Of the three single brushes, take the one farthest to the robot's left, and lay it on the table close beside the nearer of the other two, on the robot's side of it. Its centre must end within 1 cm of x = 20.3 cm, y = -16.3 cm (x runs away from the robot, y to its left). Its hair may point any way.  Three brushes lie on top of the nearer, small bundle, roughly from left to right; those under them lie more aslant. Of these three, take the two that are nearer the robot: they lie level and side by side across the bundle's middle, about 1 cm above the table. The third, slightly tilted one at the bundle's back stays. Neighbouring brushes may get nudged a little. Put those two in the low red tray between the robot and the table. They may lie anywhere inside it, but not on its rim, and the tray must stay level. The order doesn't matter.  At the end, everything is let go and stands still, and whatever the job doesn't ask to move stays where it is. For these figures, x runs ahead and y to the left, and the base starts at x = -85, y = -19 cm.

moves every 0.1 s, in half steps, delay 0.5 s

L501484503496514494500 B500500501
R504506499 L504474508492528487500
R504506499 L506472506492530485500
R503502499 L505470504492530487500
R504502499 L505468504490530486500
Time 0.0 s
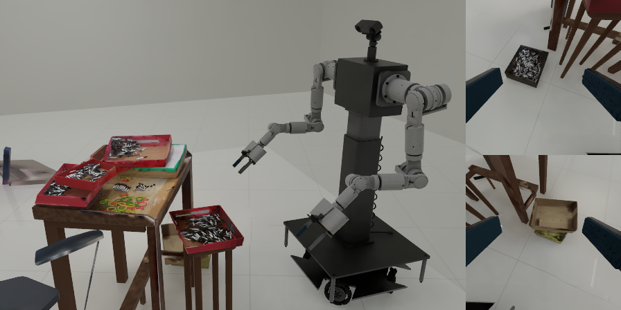C520 R505729821430568477468499595095e626675863 L571729625430568477467499594094e694675657 E500537

R504502499 L505468504490530484500
L503468505490530484500
L503468503490530486500
L505468504492530487500
L506468502492528487500
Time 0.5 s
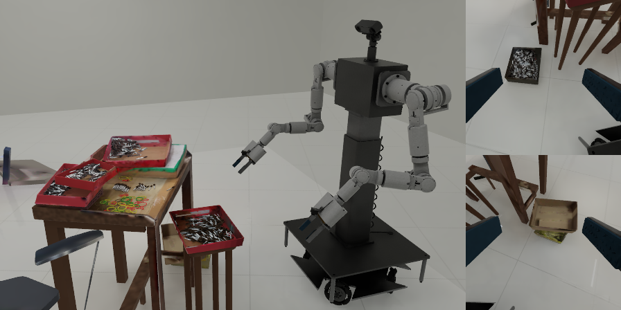C520 R505729821430568477468499595095e626675863 L572720627434574490495509599094e692670639 E500537

L505468504490528486500
L505468504490530484500
L504466501490530484500
L504464501490530486500
L503466503492530487500
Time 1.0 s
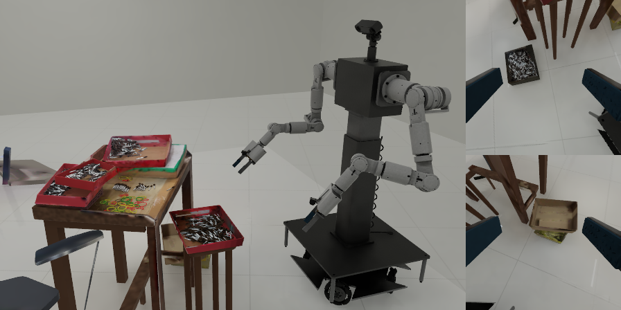C520 R505729821430568477468499595095e626675863 L573710629442582501526517595094e685660620 E500537

L504466501490528486500
L504466501490528486500
L504466501492530485500
L504466501492530485500
L504464501490528486500
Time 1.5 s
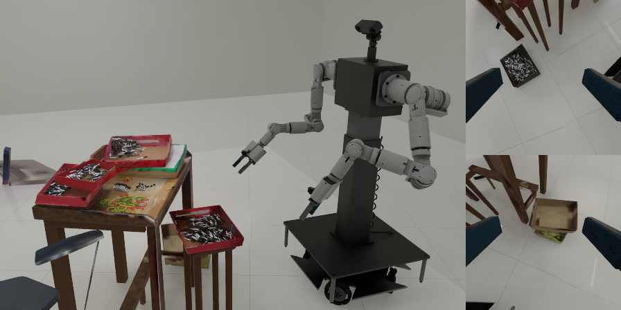C520 R505729821430568477468499595095e626675863 L574701630455589508555521581094e674647609 E500537

L504464501490528486500
L504466501490530486500
L503464503490530486500
L503464503490528486500
L503464503492528487500e457452503
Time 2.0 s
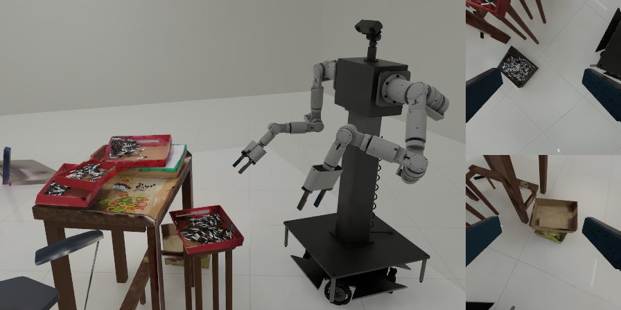C520 R505729821430568477468499595095e626675863 L575691630470595510578519559094e661634604 E500537

L504464501492528487500e458452505
L504464501490528486500
L503464503490530486500
L504464501490530486500
L504464501490528486500
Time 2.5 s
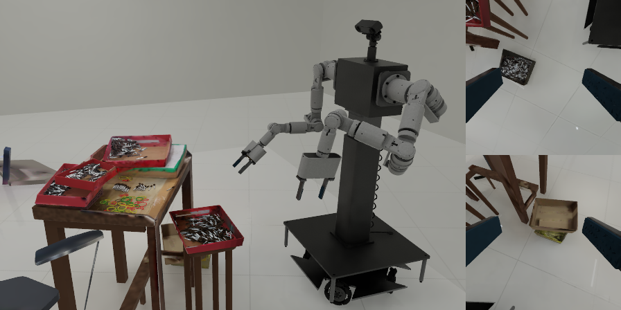C520 R505729821430568477468499595095e626675863 L576681632485598508594512532094e649623604 E500537

L502478501494516492500
L500494500e493504508
Le498510506
L503504499
hold
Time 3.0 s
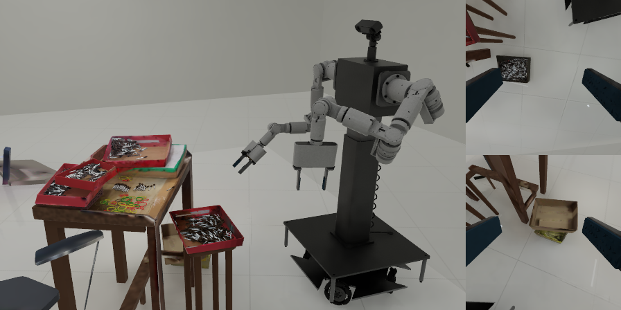C520 R505729821430568477468499595095e626675863 L577672632499600501600501503094e639613607 E500537

B505501496
B510502492
B514504489
B517505487
B518505486
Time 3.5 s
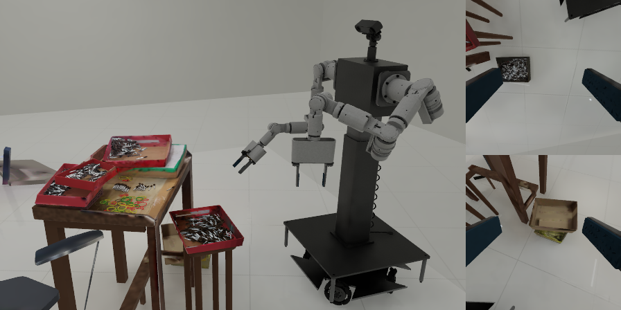C520 R505729821430568477468499595095e626675863 L576670633499600500600501501094e635612609 E500537

B519505485
B519505485
B519505485
B519505485
B518505485
B518505485
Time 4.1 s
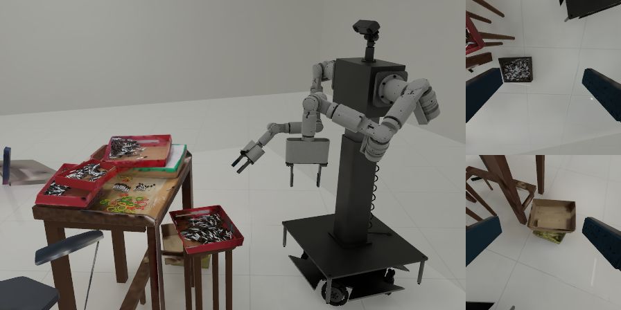C520 R502729822430568479470499595095e625675861 L569670632499600500600501498094e628612608 E500537

B518505486
B518505486
B519505485
B519505485
B519505485
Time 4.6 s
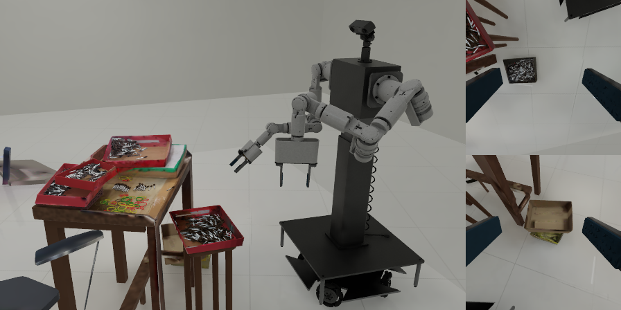C520 R499729825429568481474499596095e623675859 L559670633499600500600501495094e617612606 E500537

B519505485
B518505485
B518505485
B518505485
B518505485
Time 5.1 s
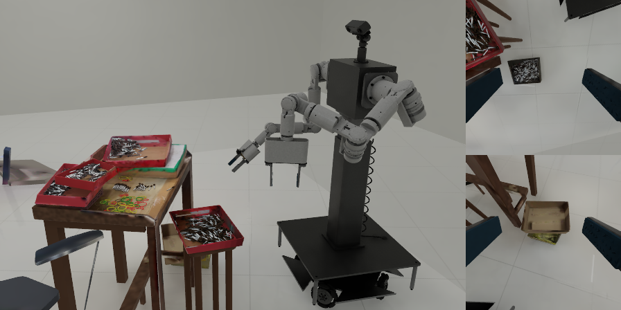C520 R496729828428568484477499597095e621675857 L549670633499600500600501491094e606612604 E500537

B519505485
B519505485
B519505485
B518505485
B518505486
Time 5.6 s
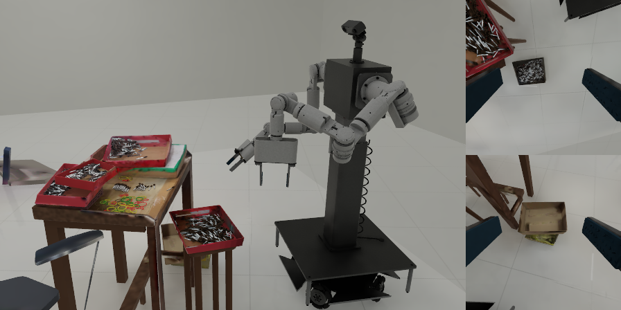C520 R494729830428568486481499598095e619675856 L539670634499600500599501487094e595612603 E500537

B518505486
B518505485
B519505485
B519505485
B519505485
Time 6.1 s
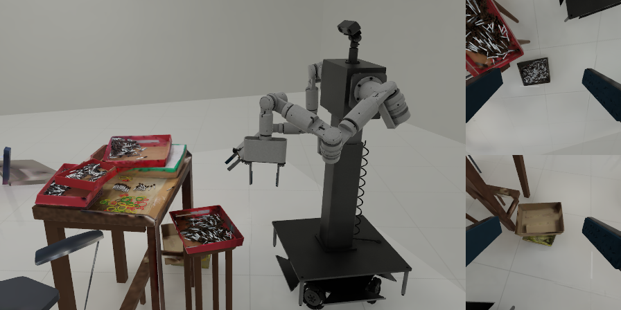C520 R491729833427568489484499599095e617675854 L529670636499600500599501484094e584612603 E500537

B518505485
B518505485
B518505485
B518505485
B519505486
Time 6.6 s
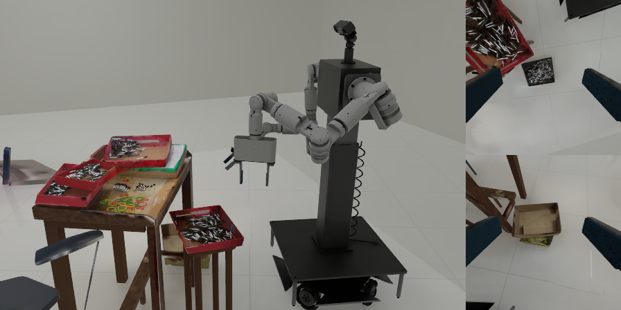C520 R488729836427568492488499599095e615675853 L519670637500600500598501480094e573612602 E500537

B519505486
B519505485
B518505485
B518505485
B518505485
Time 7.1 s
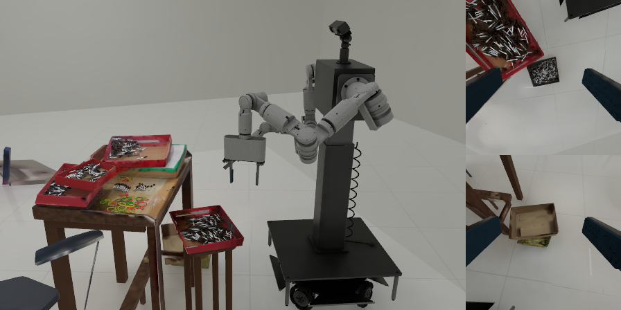C520 R486729839427568494491499600095e614675851 L510670639500600500597501477094e562612603 E500537

B518505485
B519505485
B519505485
B519505485
B518505485
